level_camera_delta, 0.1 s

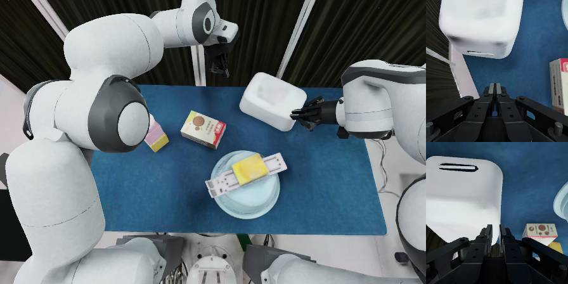R 290 721 387, -59 73 34, -46 4 -89, 11. L 41 718 563, 31 93 -18, -41 -4 -91, 1. Camera 858, -1 93 37, 100 1 0

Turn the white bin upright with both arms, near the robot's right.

R575520518506504518489 L543530525500511492499
